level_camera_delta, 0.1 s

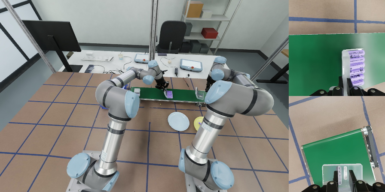R 588 778 754, 8 100 -3, -32 -1 -95, 21. L 202 803 776, 42 90 -3, 90 -43 -7, 9. Camera 936, 1 75 66, 100 -2 0

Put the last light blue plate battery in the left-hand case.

R500500500500500500501 L513495499500500500531
